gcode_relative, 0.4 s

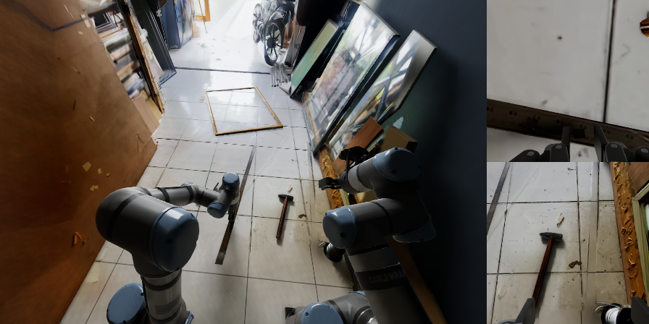R 377 -359 424, 46 0 -89, -1 -100 -1, 88. L 445 32 30, 0 0 -100, 100 8 0, 26. Camera -80 -44 986, 70 4 -71, 9 -100 3

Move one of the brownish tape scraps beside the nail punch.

T2 G91 G1 X24.3 Y45.6 Z6.4 A-1.3 B-1.7 C-28.3 S26.0
